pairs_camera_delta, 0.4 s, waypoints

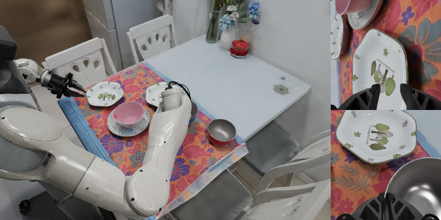R 26 5 969, -3 7 100, 98 -19 4, 3. L -416 -86 1094, 77 37 53, -60 71 38, 24. Camera 832, 0 -67 -74

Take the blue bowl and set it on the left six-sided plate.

R: position x=+0 y=-4 z=-3 rotation rx=+0.3 ry=+0.0 rz=-0.2 grip=-3 | L: position x=+137 y=-44 z=-34 rotation rx=-15.3 ry=+7.8 rz=-11.1 grip=+1
